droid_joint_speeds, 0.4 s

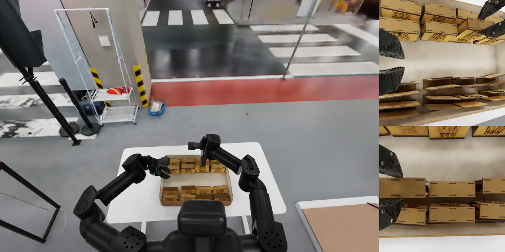R joints -82 -13 85 -56 -7 43 73, 590 -72 138, 1 15 -99, 100 -5 0, 34. L joints -66 57 -69 -107 18 34 -60, 486 160 177, 10 -48 -87, -99 5 -14, 14. Camera -98 42 1249, 69 -3 -72, -5 -100 -1

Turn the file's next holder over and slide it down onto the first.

[0.13, 0.16, 0.00, 0.38, 0.02, -0.24, -0.12, 0.78, 0.00, 0.00, 0.00, 0.00, 0.00, 0.00, 0.00, 0.85]
